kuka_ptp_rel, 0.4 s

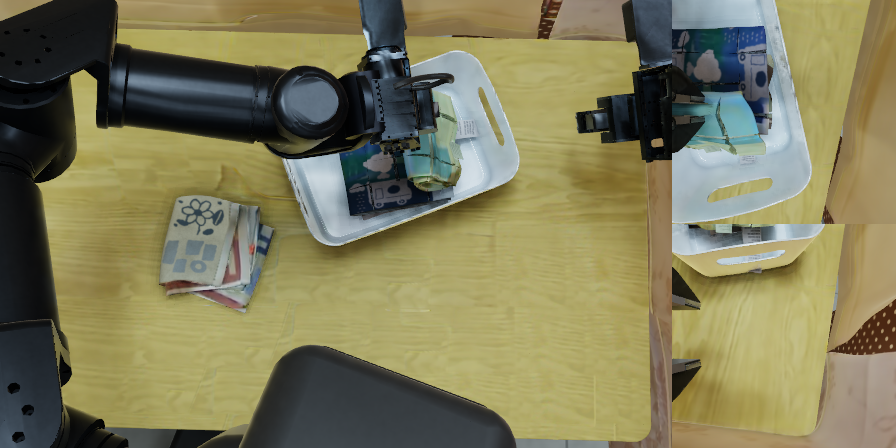R joints -73 -31 79 -66 -90 69 -12, 541 -169 191, 19 17 -97, 49 -87 -6, 38. L joints -67 36 -94 -103 151 -10 67, 450 59 185, 21 -11 -97, 45 -87 19, 9. Camera 149 39 1168, 15 6 -99, 36 -93 0

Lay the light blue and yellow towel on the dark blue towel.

R: GRIP(38.8)
L: PTP_REL {A1 4.27, A2 5.19, A3 -1.67, A4 -1.48, A5 -4.23, A6 1.52, A7 -2.67}
L: GRIP(0.0)
